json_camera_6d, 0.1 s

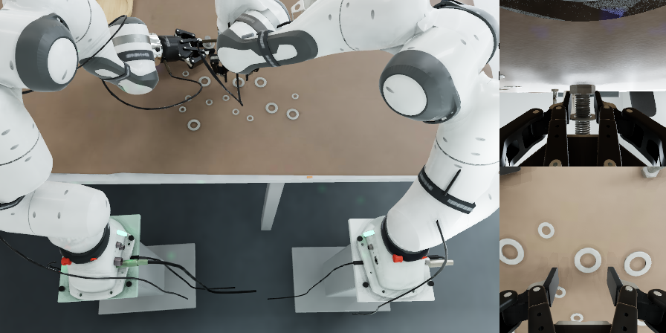R -39 -257 1127, -2 38 92, 100 -8 6, 57. L -124 -360 1183, 82 -20 54, -42 -85 32, 31. Camera 985, 2 -37 -93
{"right": {"position": [-0.039, -0.257, 1.127], "rotation": [-0.091, -0.920, 0.381, 0.996, -0.075, 0.057], "gripper": 0.057}, "left": {"position": [-0.124, -0.360, 1.183], "rotation": [-0.397, 0.492, 0.775, -0.418, -0.848, 0.324], "gripper": 0.031}}

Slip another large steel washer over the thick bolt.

{"right": {"position": [-0.035, -0.257, 1.145], "rotation": [-0.081, -0.924, 0.375, 0.997, -0.070, 0.042], "gripper": 0.058}, "left": {"position": [-0.124, -0.356, 1.189], "rotation": [-0.399, 0.496, 0.771, -0.414, -0.848, 0.332], "gripper": 0.000}}
